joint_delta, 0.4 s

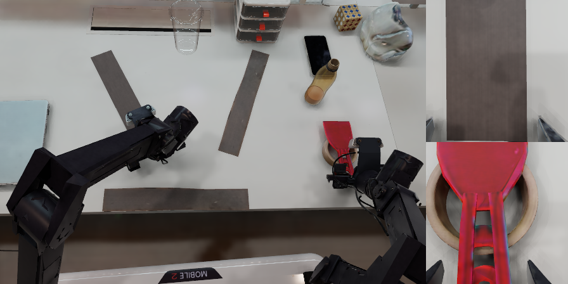R joints -36 74 30 -12 -19 -25, 270 -426 35, 59 -4 -80, -8 -100 -1, 60. L joints -41 118 82 -43 -25 -64, 363 84 16, 37 22 -90, 42 -90 -5, 82. Camera -3 10 859, 41 -10 -91, -8 -99 7

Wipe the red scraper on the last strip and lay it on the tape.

R496474513458498495501 L495483509474502494502
